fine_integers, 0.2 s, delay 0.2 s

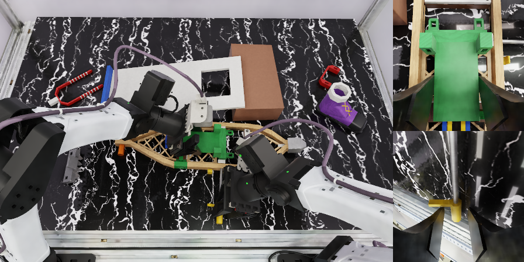R 129 -83 23, 3 51 -86, -6 -86 -51, 32. L 307 -27 36, -5 -83 -55, -100 5 2, 58. Camera -10 -11 724, 45 -1 -89, 0 -100 1
12930,-8313,2264,-25998,901,-105,3186,30710,-2676,3561,15856,-16465,8334,5805

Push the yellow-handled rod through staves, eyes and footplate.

12941,-8321,2257,-26004,903,-113,104,30694,-2664,3547,15852,-16457,8310,4480
